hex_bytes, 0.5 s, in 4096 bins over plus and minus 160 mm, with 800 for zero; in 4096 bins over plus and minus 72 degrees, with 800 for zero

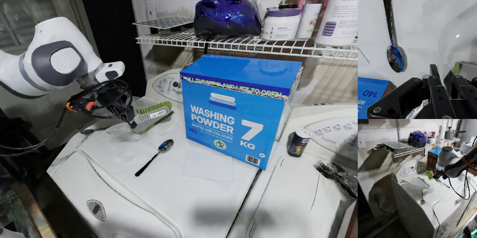R -189 352 488, 32 94 6, -76 22 62, 10. Camera 451, -4 57 82, 100 7 0

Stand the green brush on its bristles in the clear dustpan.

67F99A6D3AEF859576FF7
